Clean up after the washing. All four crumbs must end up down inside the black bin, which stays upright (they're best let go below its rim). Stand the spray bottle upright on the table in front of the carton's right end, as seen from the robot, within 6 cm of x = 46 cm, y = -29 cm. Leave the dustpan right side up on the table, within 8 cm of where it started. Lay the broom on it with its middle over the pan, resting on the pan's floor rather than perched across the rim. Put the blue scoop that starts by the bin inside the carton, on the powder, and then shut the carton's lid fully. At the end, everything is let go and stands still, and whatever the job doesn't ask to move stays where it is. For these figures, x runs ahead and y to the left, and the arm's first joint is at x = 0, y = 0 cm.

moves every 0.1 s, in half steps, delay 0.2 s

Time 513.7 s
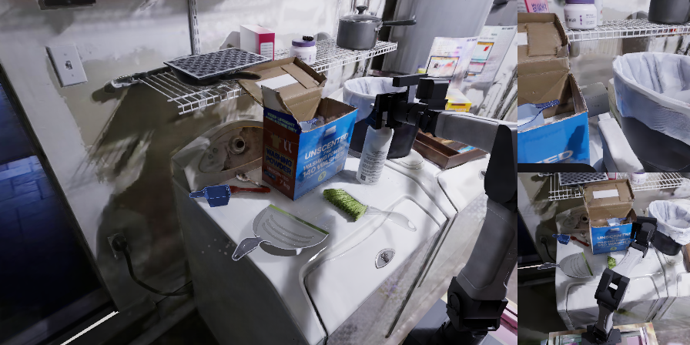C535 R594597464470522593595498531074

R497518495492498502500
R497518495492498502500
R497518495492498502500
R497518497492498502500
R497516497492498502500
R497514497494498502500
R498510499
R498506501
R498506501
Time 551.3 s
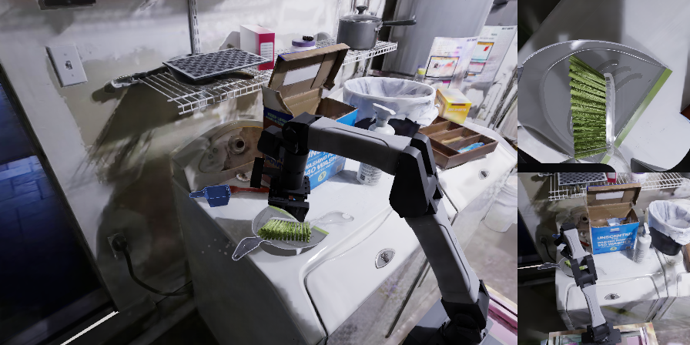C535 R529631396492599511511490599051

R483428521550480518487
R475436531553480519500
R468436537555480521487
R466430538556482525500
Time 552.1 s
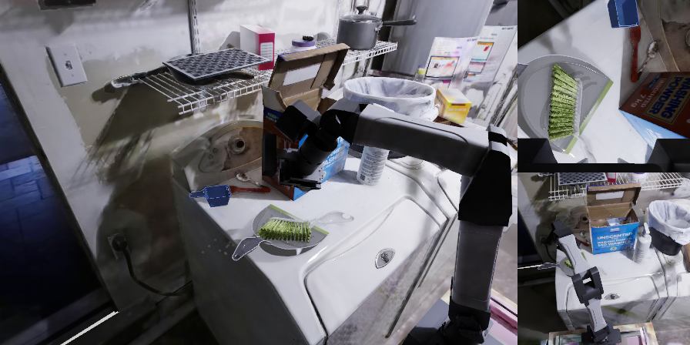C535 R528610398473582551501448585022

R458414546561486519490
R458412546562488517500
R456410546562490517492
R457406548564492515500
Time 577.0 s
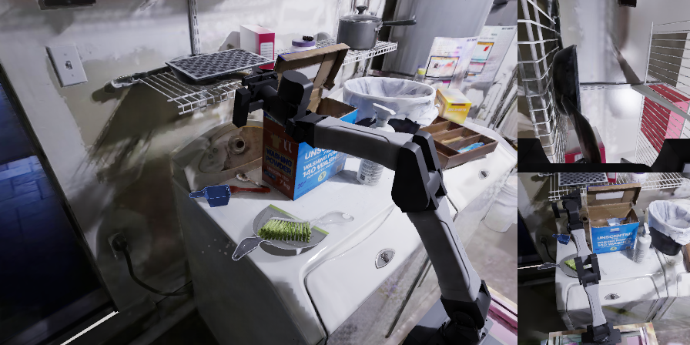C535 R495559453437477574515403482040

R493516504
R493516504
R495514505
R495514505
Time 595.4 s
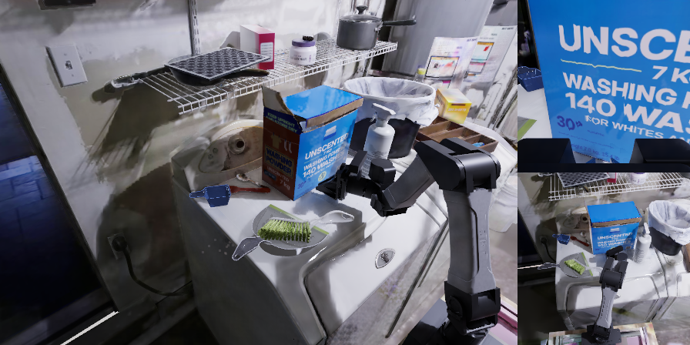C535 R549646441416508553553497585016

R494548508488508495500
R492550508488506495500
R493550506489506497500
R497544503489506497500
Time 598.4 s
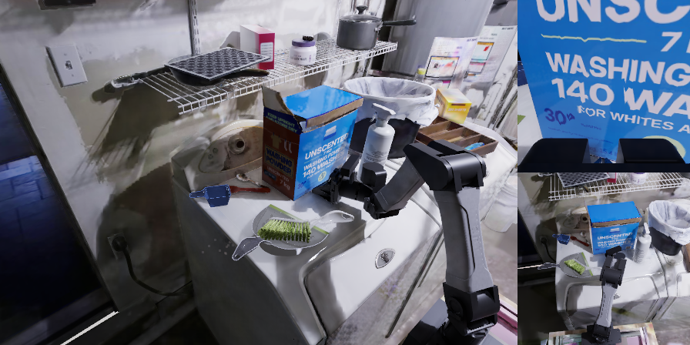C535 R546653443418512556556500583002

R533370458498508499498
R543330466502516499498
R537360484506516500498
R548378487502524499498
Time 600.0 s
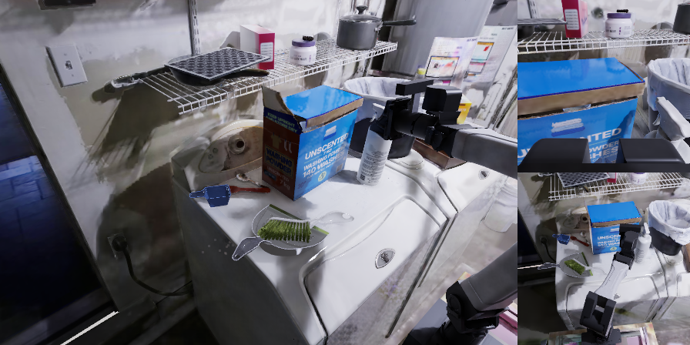C535 R585590440466519592594499535002

R570442517503530503498
R581434526505534503498
R568438522507528502498
R559446530507526502498
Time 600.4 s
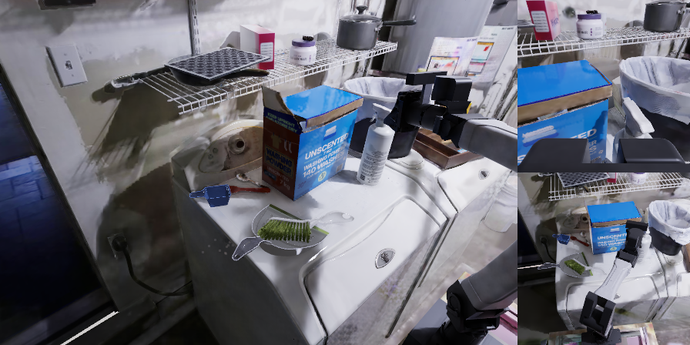C535 R594585443477519595597500523002

R558452539507524502498
R564448554507526502498
R556452539507522502498
R546450544511520501498
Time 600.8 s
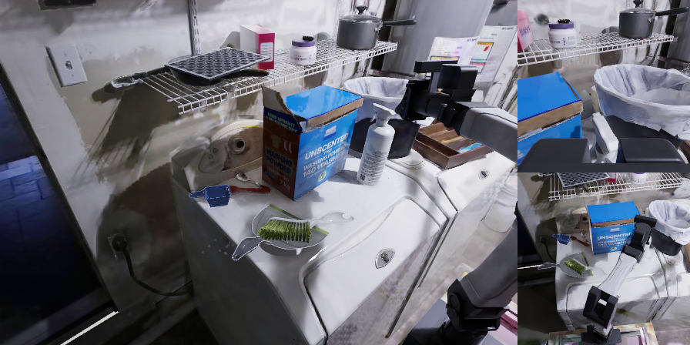C535 R604581452490518598599499510002

R540450550513516503498
R542446566515516502498
R536450553515514502498
R535446555517512502498
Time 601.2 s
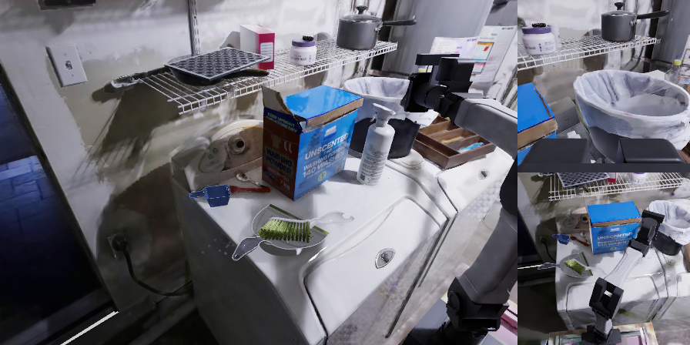C535 R609580462497517598600499503002

R531438562521510503498
R530430577525508502498
R528436561523508502498
R528440559521508501498
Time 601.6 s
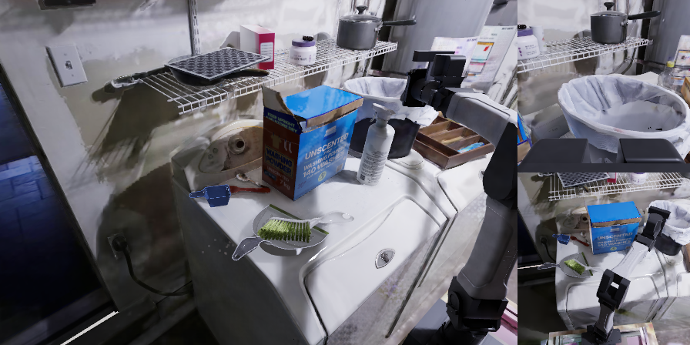C535 R613580473501514599600499499002

R527438563523508500498
R530432577525508502498
R527444555521508501498
R524466543513506501498
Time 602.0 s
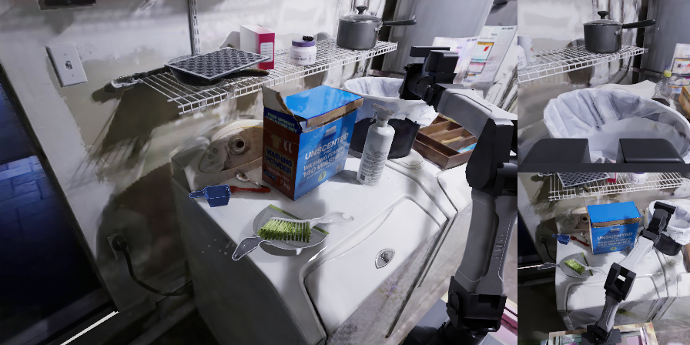C535 R615578484503509600600499497002

R519480534509506502498
R517482533507506502498
R516488523505504503498
R514494513501504502498
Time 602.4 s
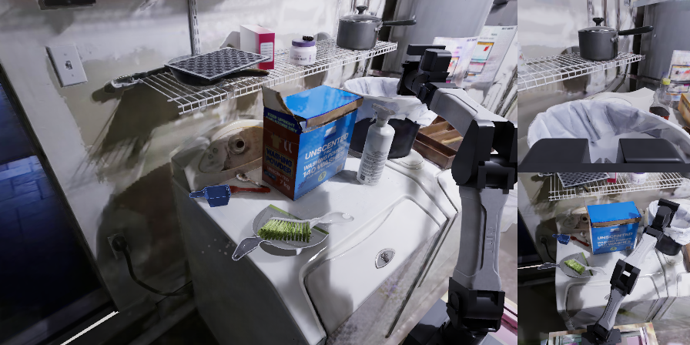C535 R617578492505506600600499495002

R512496507
R511490503501504502498
R511488501
R511486501501502502498
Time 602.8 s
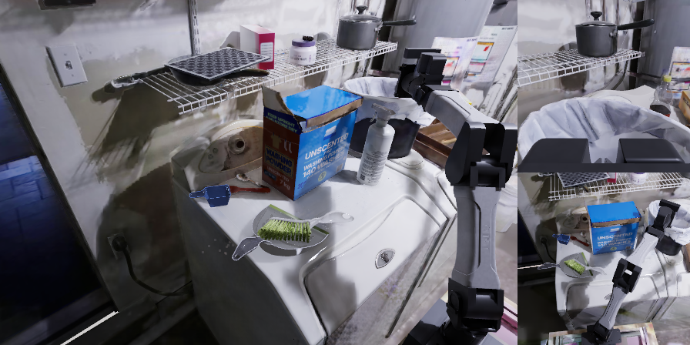C535 R618583495506508599600499495002

R509486502
R509488504501502502498
R509488502
R508482500
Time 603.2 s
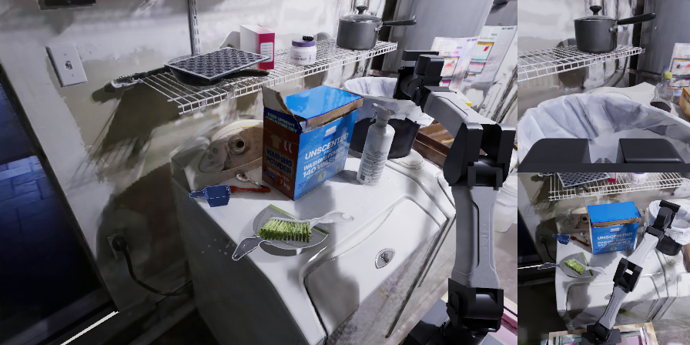C535 R618585496506510599600499494002

R509478496
R509476496
R509476496
R509476496
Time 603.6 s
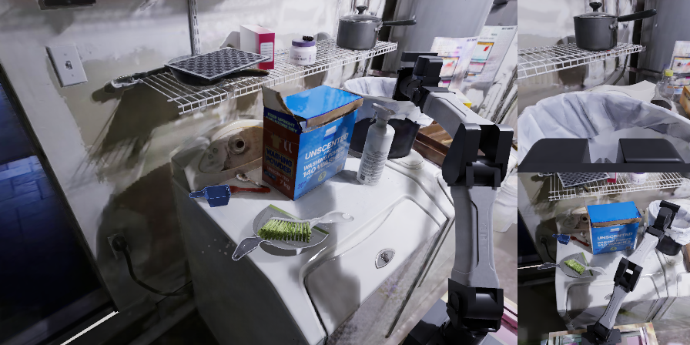C535 R618586497506511599600499494002

R507476496
R505482497
R501490498
R499496498
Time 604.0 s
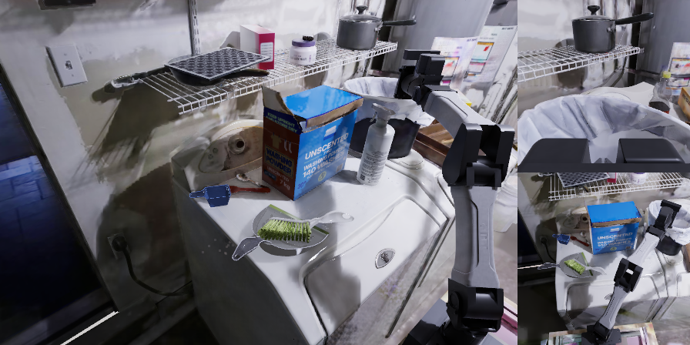C535 R620583497507509599600500493002

R499496498
R499496498
R498496499
R499496498
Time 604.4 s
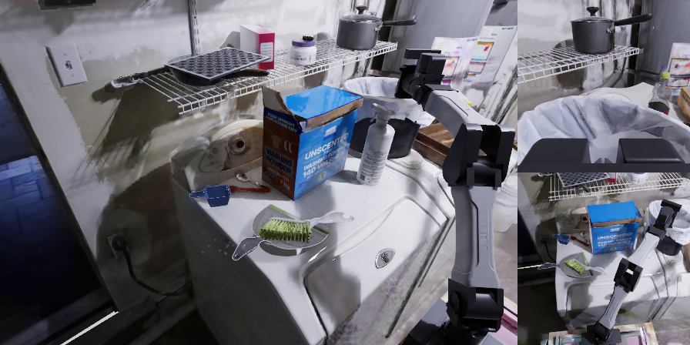C535 R620583497507510599600500493003

R499496498
R499496498
R499496498
R498496499
R499496498
R499496498500500500516
R499496498500500500516
R498496499500500500514
R499496498
R499496498
R499496498
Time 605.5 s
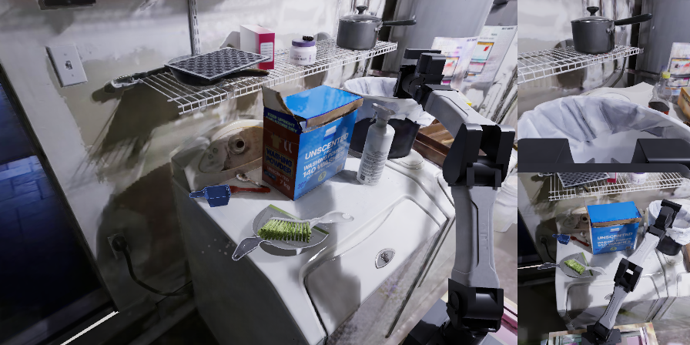C535 R620583497507510599600500493017

hold
hold
hold
R500496500
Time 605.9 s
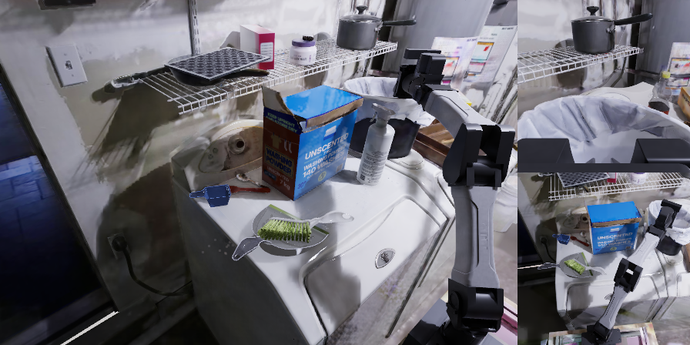C535 R620583497507510599600500493017

R500494500
R498494501
R498494501
hold
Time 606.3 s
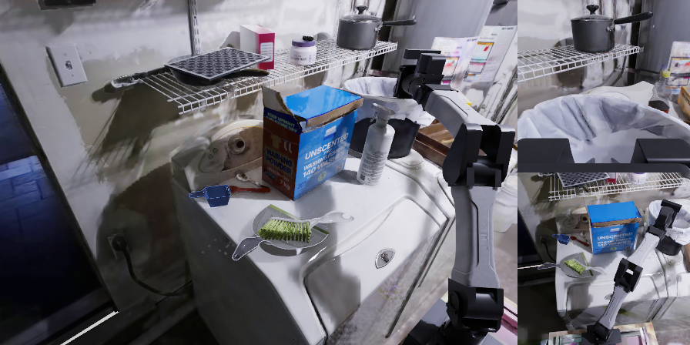C535 R620583496507510599600500493017

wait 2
R497464480508500500500
R496428462516500498500
R489422435514498498507
R484414415514496498507
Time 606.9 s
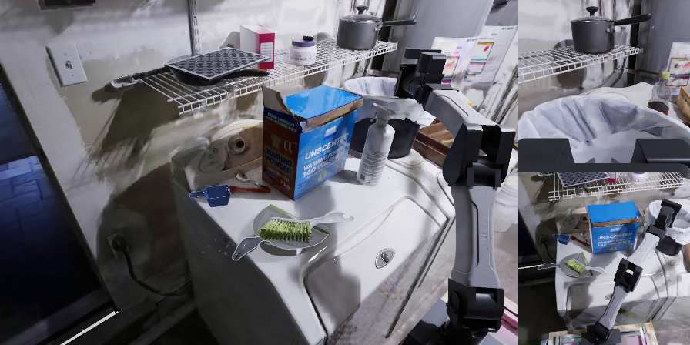C535 R620582494507511599600500493019

R480416406514496498505
R485438436512496499500
R480464439506494498508
R473490437498492501508
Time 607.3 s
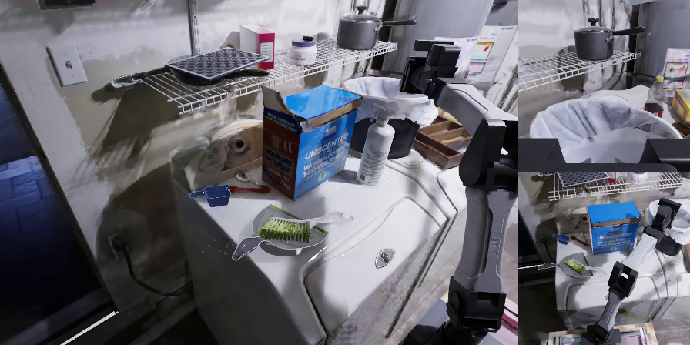C535 R619571482507507600600500493025

R467514422490490501505
R468508434492490500500
R465498429494490500508
R463498423492488500508
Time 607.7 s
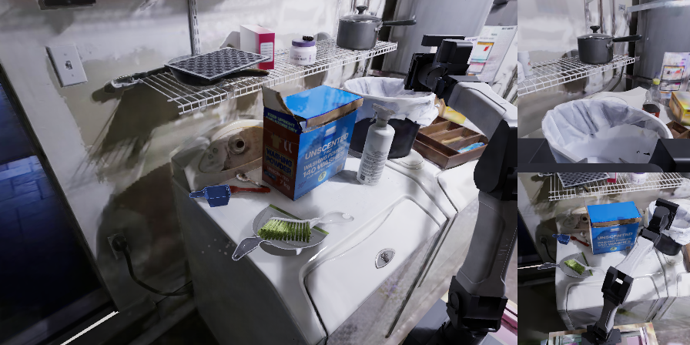C535 R617569472506508599600500494033

R461512413487488499505
R464516427487488499500
R467518436487488499508
R469524446485488500508
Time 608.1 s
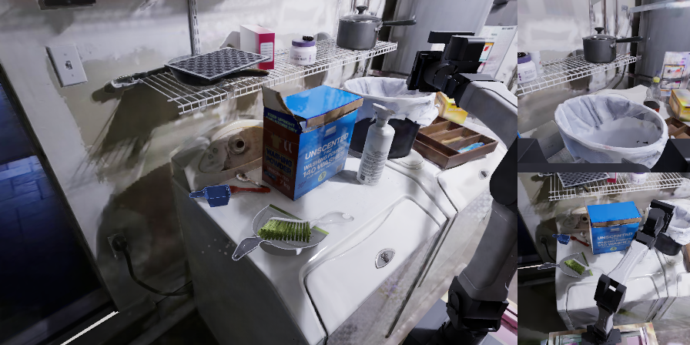C535 R614565459504509600600500496043

R471534452485488500505
R470536456485488500500
R472534462487488499500
R473528468487488499500
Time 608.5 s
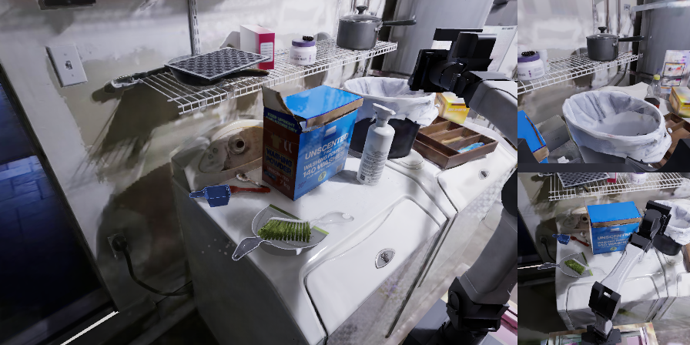C535 R612564452503512599600500497050

R474526472489488499500
R475526474490488501500
R475526474492488500500
R475526474492488500500
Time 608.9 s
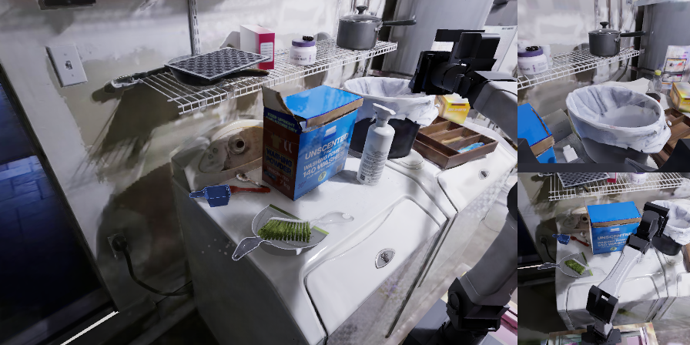C535 R611564449502514599600500498050

R476526477492490500500
R478524485492490500500
R479526491492490500500
R482526492494490500500
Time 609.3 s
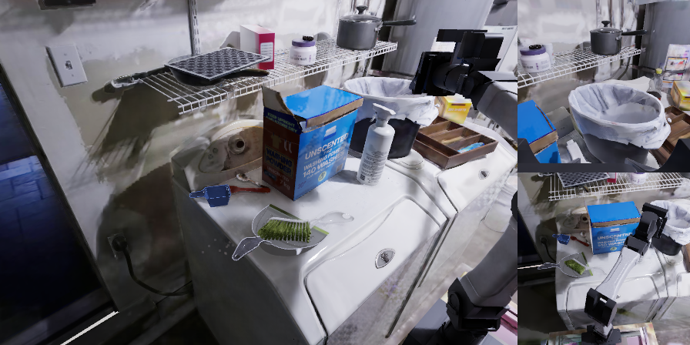C535 R610564447502515599600500498050

R482524492494490500500
R482524494494490500500
R484520496496492499500
R489512497498494499500
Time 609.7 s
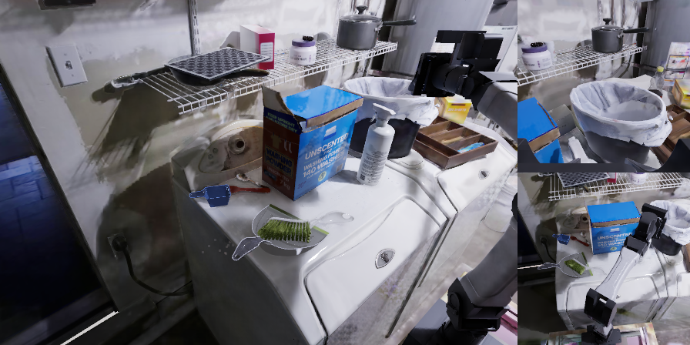C535 R610566446500517599600500500050

R493504496
R498498499
R499496498
hold
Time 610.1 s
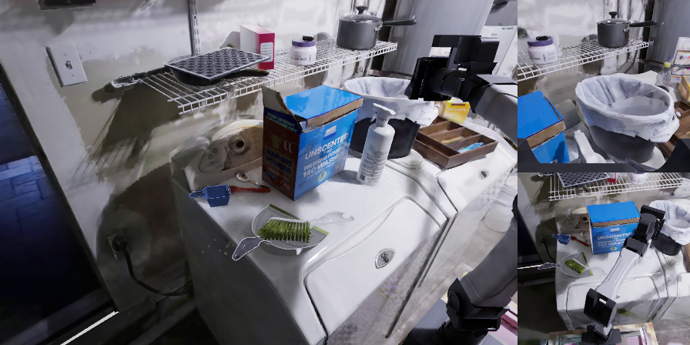C535 R608568446497518598600501503050

hold
hold
hold
hold
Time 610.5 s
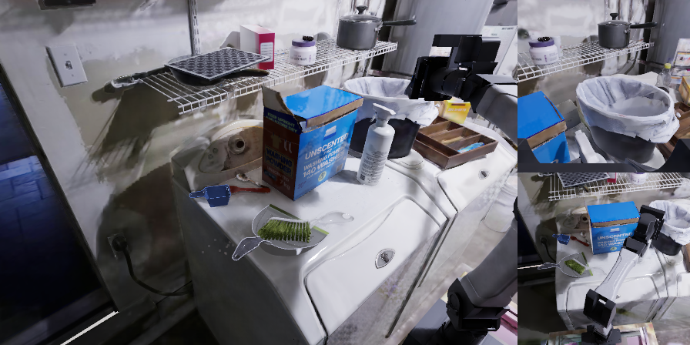C535 R608568446497518598600500503050

hold
hold
hold
hold
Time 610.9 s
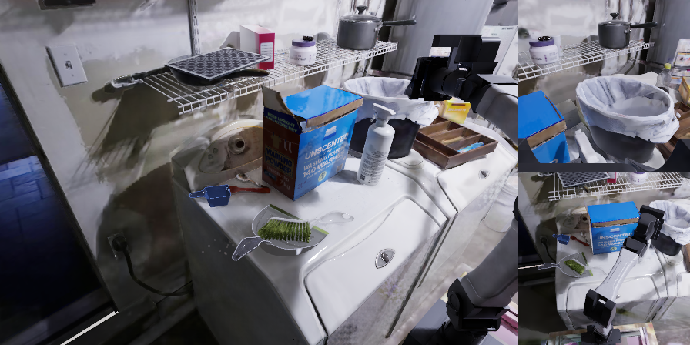C535 R608568446497518598600500503050

hold
hold
hold
hold
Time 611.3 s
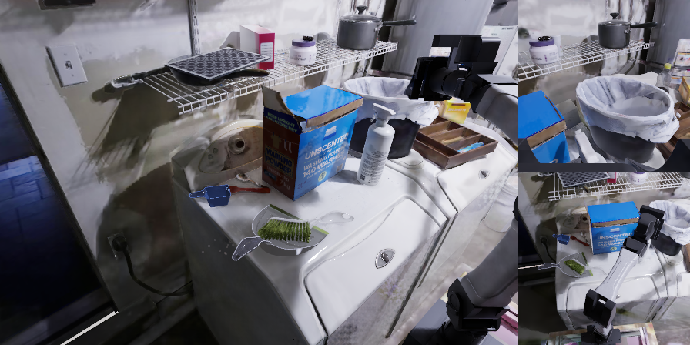C535 R608568446497518598600500503050

hold
hold
hold
hold
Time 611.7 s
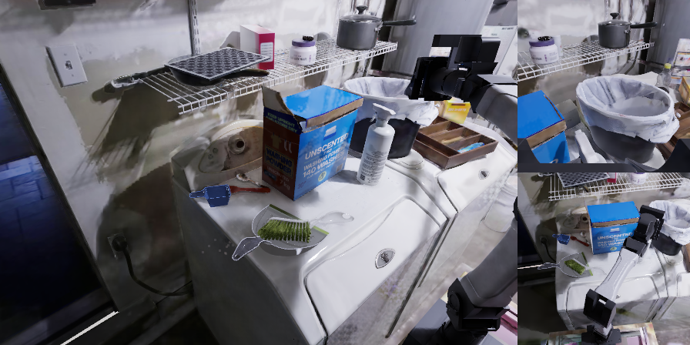C535 R608568446497518598600500503050

done
